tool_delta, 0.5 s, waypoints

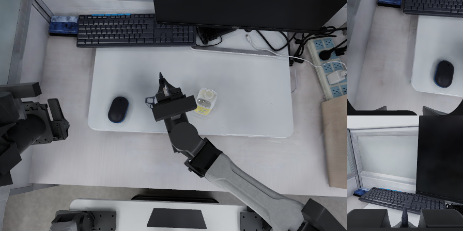R -29 580 210, -31 1 95, 95 -1 31, 8. L -316 591 90, -5 84 55, 100 0 9, 60. Camera 807, 0 98 20, 100 0 0

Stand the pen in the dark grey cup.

R457501496499503501492 L500500500500500500500
